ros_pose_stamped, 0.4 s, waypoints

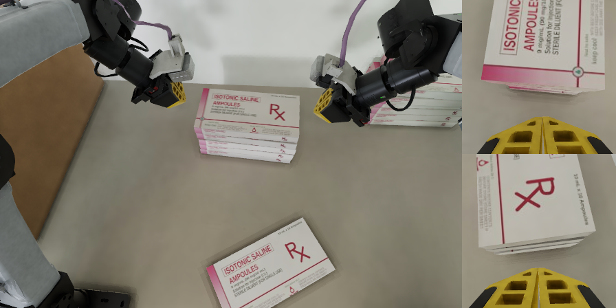R 396 -139 141, 10 63 -77, 99 -17 0, 0. L 411 157 143, 4 -59 -80, -100 -5 -1, 0. Camera 60 2 560, 47 7 -88, 8 -100 -4
right_pose: {position: {x: 0.3960, y: -0.1390, z: 0.1413}, orientation: {x: -0.719, y: -0.608, z: -0.257, w: 0.219}}
right_gripper: {position: 0.0000}
left_pose: {position: {x: 0.4108, y: 0.1571, z: 0.1431}, orientation: {x: 0.688, y: -0.654, z: 0.230, w: 0.213}}
left_gripper: {position: 0.0000}

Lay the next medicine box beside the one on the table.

right_pose: {position: {x: 0.4076, y: -0.1340, z: 0.1293}, orientation: {x: -0.716, y: -0.610, z: -0.256, w: 0.221}}
left_pose: {position: {x: 0.4212, y: 0.1519, z: 0.1291}, orientation: {x: 0.682, y: -0.649, z: 0.236, w: 0.240}}
left_gripper: {position: 0.0010}
